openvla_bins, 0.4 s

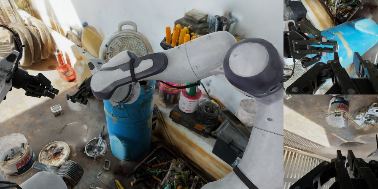R -287 17 836, -77 42 49, 1 77 -64, 15. L -363 -3 800, 73 42 54, -68 48 55, 32. Camera 1150, 2 -74 -67

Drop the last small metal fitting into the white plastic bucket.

126 129 128 129 128 128 1 129 128 129 128 129 128 90
